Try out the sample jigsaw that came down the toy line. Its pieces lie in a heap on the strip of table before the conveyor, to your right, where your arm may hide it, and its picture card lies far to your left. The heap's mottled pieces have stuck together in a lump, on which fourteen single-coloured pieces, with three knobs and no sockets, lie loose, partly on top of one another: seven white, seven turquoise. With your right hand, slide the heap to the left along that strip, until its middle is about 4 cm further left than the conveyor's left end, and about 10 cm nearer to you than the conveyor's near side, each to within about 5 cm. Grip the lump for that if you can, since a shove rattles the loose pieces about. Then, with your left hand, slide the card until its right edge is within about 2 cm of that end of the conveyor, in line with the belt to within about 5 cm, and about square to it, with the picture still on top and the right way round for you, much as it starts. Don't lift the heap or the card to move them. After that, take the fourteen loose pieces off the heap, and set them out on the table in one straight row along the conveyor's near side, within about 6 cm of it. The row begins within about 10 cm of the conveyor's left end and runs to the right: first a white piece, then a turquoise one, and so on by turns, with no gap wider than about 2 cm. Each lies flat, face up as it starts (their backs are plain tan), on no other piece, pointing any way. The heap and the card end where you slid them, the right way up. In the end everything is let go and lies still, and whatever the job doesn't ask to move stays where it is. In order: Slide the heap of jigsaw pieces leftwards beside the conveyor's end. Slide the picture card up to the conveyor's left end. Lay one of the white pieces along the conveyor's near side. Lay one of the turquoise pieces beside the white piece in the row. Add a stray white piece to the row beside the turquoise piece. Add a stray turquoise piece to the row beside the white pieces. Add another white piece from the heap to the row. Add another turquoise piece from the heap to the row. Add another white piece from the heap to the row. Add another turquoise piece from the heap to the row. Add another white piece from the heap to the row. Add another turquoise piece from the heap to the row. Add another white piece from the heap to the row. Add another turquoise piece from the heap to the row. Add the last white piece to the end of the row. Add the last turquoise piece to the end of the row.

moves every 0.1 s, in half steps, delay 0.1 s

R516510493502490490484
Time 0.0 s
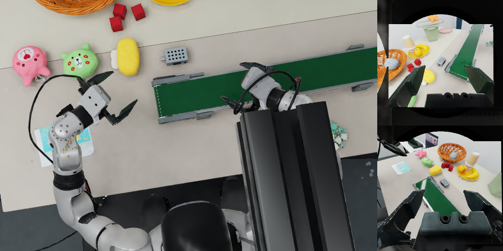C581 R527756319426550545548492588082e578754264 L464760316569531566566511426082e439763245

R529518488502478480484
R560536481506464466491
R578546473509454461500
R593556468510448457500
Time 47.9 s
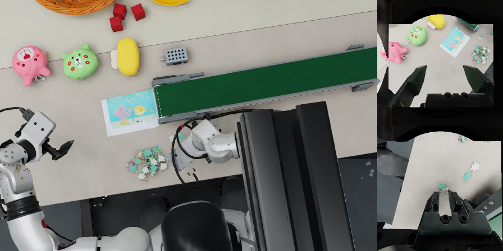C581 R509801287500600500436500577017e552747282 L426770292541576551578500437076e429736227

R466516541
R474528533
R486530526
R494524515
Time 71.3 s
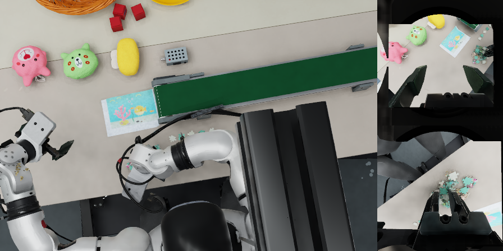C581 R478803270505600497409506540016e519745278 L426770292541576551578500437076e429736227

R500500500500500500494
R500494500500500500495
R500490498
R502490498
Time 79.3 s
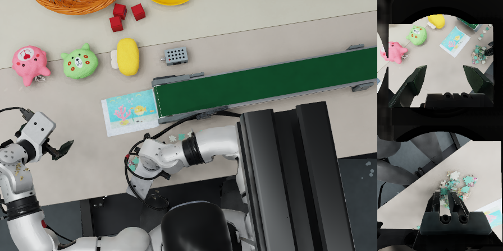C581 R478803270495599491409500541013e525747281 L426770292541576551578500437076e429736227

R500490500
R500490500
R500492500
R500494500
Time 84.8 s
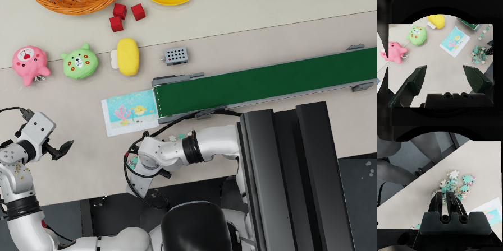C581 R478802271495599490409499540012e525746281 L426770292541576551578500437076e429736227

R502488500500500500511
R502494502
hold
hold
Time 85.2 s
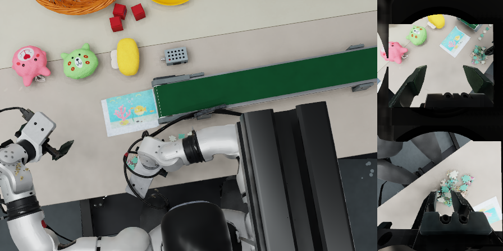C581 R478800271495599490408499540028e525745281 L426770292541576551578500437076e429736227

hold
R499504504502498502500
R495508505
R495514505
R497518503
R498518502
R498514502
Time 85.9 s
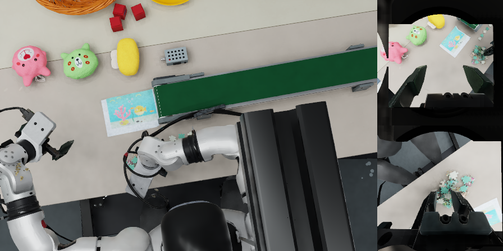C581 R477802271494599489408499539028e525746281 L426770292541576551578500437076e429736227

R500510502
R500506502
R500506500
R500506502
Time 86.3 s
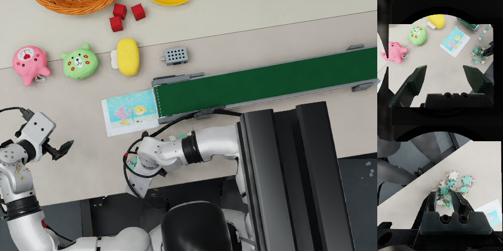C581 R477803271494599489408499539028e525747281 L426770292541576551578500437076e429736227

R500506502
hold
hold
R500500500502498500495
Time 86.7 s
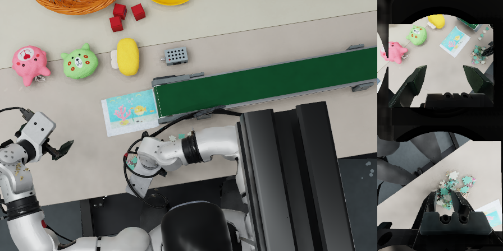C581 R477803271494599490408499539028e525747281 L426770292541576551578500437076e429736227

R500500498500498500495
R502500500500500500494
R500500500500500500494
R500500500500500500494
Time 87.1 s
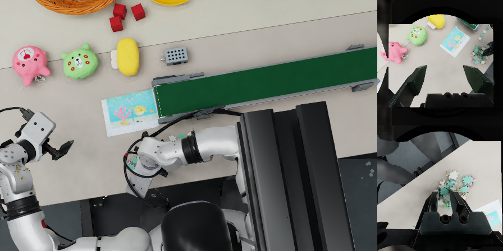C581 R477803271494599490408499539021e525747281 L426770292541576551578500437076e429736227

R500500500500500500494
R500500500500500500494
R502500500500500500495
R500494500500500500495
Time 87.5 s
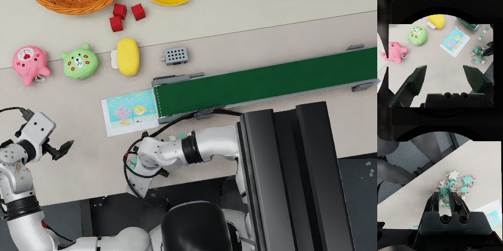C581 R477803271494599490408499539017e525747281 L426770292541576551578500437076e429736227

R500490500500500500507
R500490500
R500492500
R500494500
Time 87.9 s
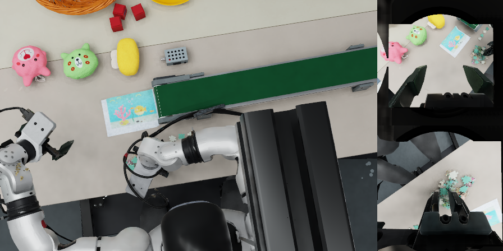C581 R477803271494599491408498538017e525747281 L426770292541576551578500437076e429736227

R500496502
R500496502
R500496500
hold
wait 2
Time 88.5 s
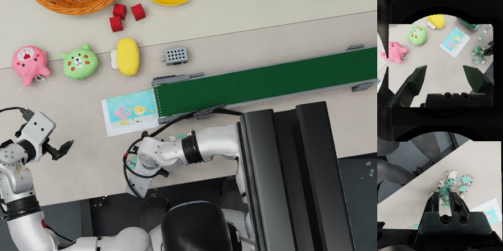C581 R477802271494599491408498539017e525746281 L426770292541576551578500437076e429736227

hold
R503490503
R505480503
R527484516502500498500
R550494526503500497500
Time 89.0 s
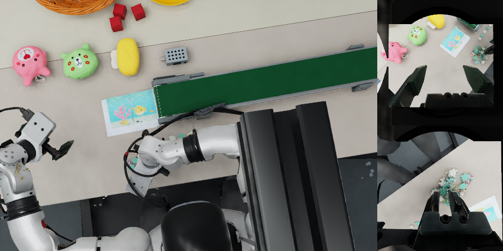C581 R478800272494599491408498539017e527745282 L426770292541576551578500437076e429736227

R579500542505500495500
R598504547505496495500
R607504553505496497500
R605506551503494497500
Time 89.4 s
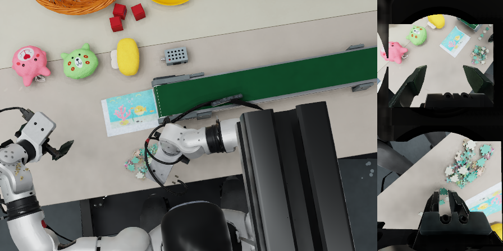C581 R493799281496600494409499542017e540742284 L426770292541576551578500437076e429736227

R605506553503492497500
R604506555505492495500
R594514548505494495500
R580526543505496495500
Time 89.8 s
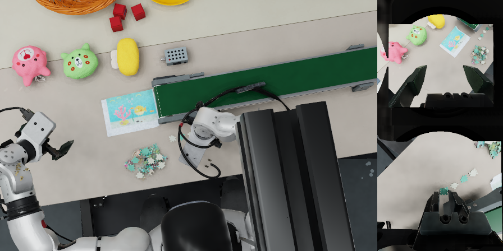C581 R512799292498600497409500541017e555739282 L426770292541576551578500437076e429736227

R555532529
R538532521
R520526511
R515520507
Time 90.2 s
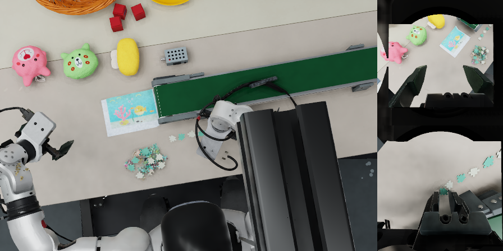C581 R521804296499600499408500540017e561740280 L426770292541576551578500437076e429736227

R509514504
R506510501
R504508501
R502506498
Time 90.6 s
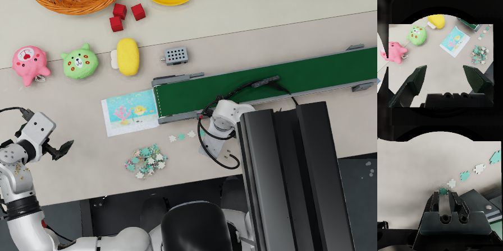C581 R522805297500600499408500540017e561740280 L426770292541576551578500437076e429736227

R502506498
R502504498
R502504500500500498514
R502502500500500498512
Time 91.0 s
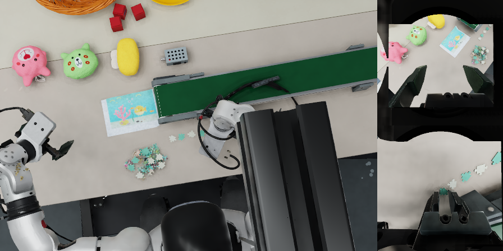C581 R522806297500600499408500540019e561741280 L426770292541576551578500437076e429736227

R502500500500500498506
hold
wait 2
R496488499
R495478497502502500500
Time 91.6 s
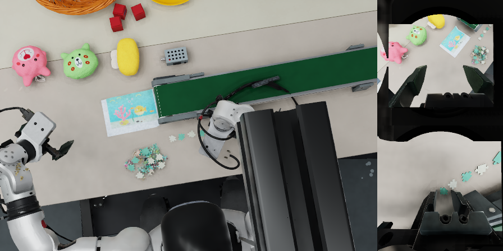C581 R522806297501600499408501540029e560741280 L426770292541576551578500437076e429736227

R466466480502508498500
R439462462500516498500
R403474439500518498500
R389488428501520496500
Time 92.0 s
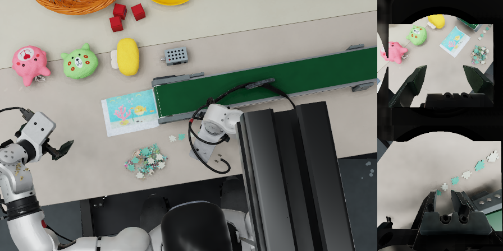C581 R515801294502600501410501544029e556739282 L426770292541576551578500437076e429736227

R378494421503522497500
R383496426503526495500
R383496428503526495500
R382496434503528495500
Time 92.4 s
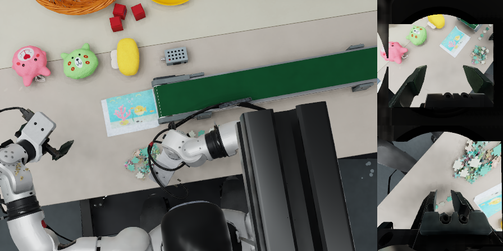C581 R492800278504600502414503551029e534743283 L426770292541576551578500437076e429736227

R396496445505528495500
R408496452503528497500
R437502471503524497500
R457508482500520498500
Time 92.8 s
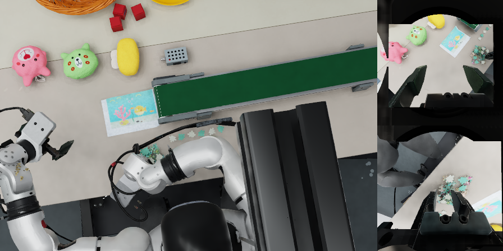C581 R474800267507600504421504561029e513745274 L426770292541576551578500437076e429736227

R480506496500512498500
R492502500
hold
hold
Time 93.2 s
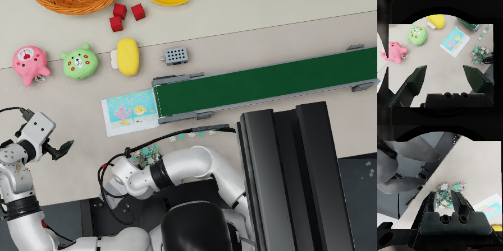C581 R470801266509600504425504566029e508746270 L426770292541576551578500437076e429736227

hold
R499500496
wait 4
R500514502502500500500
R500526502503502503500
R501528504
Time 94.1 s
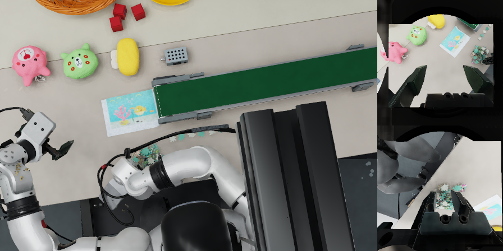C581 R470802265509600503425505566029e508746269 L426770292541576551578500437076e429736227

R501520506
R501510506
R499506504
R499504504
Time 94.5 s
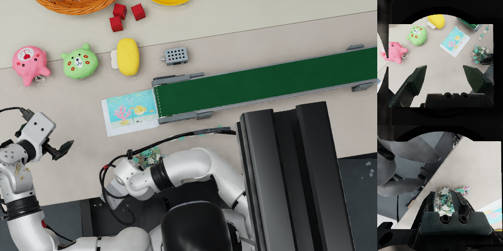C581 R470805265508600504426504567029e508748269 L426770292541576551578500437076e429736227

R499502504
R502502502
hold
hold
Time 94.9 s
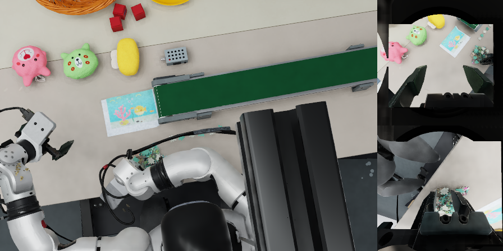C581 R470805265508600504426503567029e508748269 L426770292541576551578500437076e429736227

hold
R500500502502500500495
R500500502502500500495
R500500502500500500494
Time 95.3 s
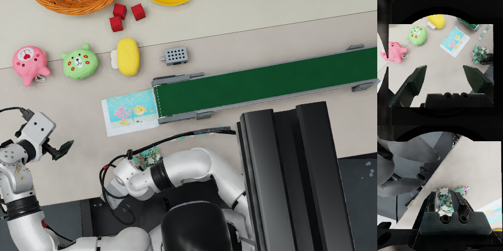C581 R470805266508600505426503567025e508749269 L426770292541576551578500437076e429736227

R500500500500500500494
R500500500500500500494
R500500500500500500494
R500500500500500500494
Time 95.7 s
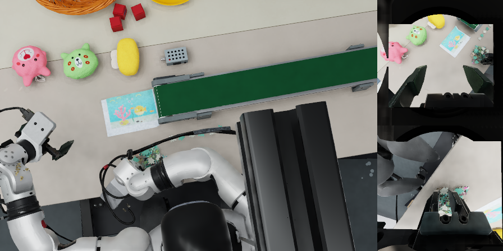C581 R470805266508600505426502567018e508749269 L426770292541576551578500437076e429736227

R500500500500500500494
R500496498500500500494
R502490498498500498495
R502490498
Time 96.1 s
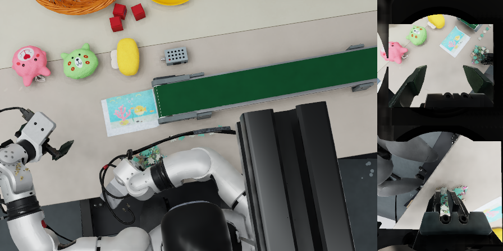C581 R470805266507600506425502567011e508748269 L426770292541576551578500437076e429736227

R500494498
hold
hold
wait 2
R498486498500500502520
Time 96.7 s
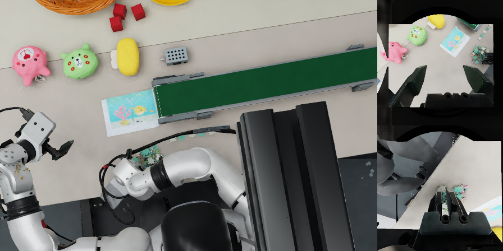C581 R470804266508600505425502567008e508748269 L426770292541576551578500437076e429736227

R497476497500500500520
R497480497500500500511
R498492498
hold
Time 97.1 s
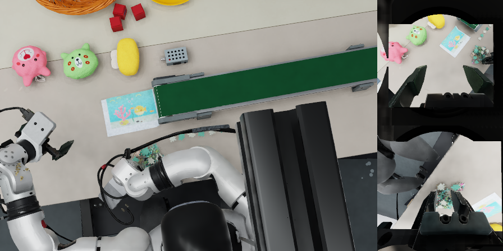C581 R469801266508600506425502567028e508746269 L426770292541576551578500437076e429736227

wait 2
R504506493506482499500
R509512490511464498500
R508518494510468500500
R503520505508484502500
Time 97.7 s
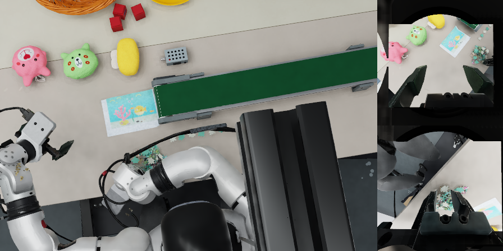C581 R470802264508599508419502558028e508746269 L426770292541576551578500437076e429736227

R501518506504496501500
R500514508
R499508506
R497504503
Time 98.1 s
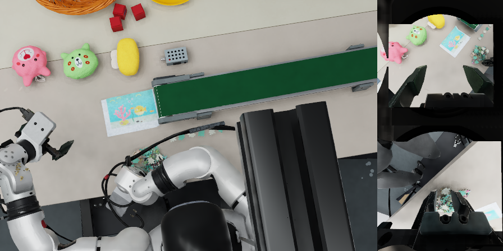C581 R471805264508599510416501555028e509747269 L426770292541576551578500437076e429736227

R497502503
R497502503
R499502504
hold
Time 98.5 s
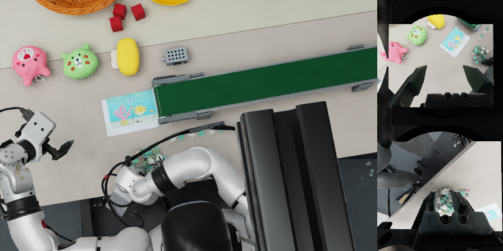C581 R471805264508599511416501554028e508747269 L426770292541576551578500437076e429736227

hold
R500500502500500500495
R500500502500500500495
R500500500500500500494
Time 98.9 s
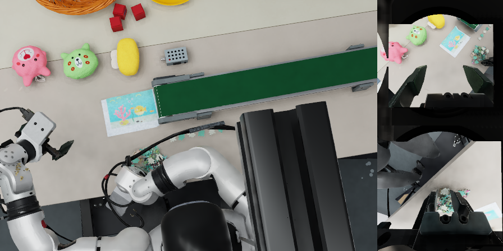C581 R471805264507599511416500554025e509748269 L426770292541576551578500437076e429736227

R500500500500500500494
R500500500500500500494
R500500500500500500494
R500500500500500500494
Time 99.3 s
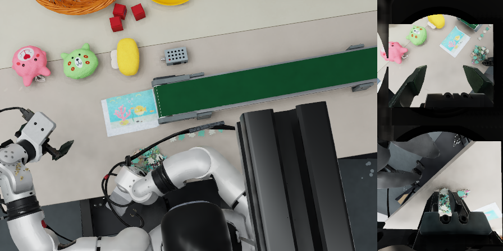C581 R471805264507599511416500554017e509748269 L426770292541576551578500437076e429736227

R500500500500500500494
R502500500500500500494
R504500499
R504500499
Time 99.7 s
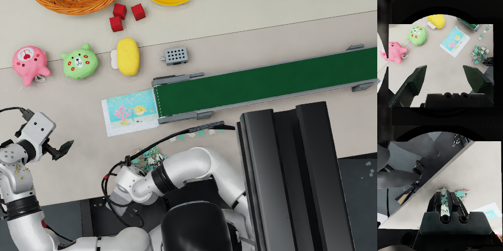C581 R471805264507599511416500554010e509748269 L426770292541576551578500437076e429736227

R504500499
R504502499
R504502499
R504496499
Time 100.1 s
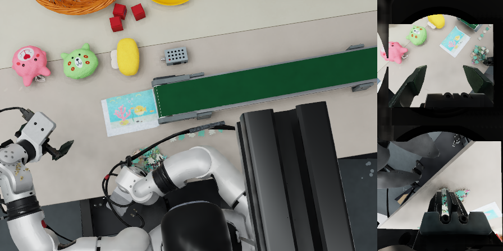C581 R471805264507599512416499554009e509747270 L426770292541576551578500437076e429736227

R504490499
R502492498
R498494498
R499496496
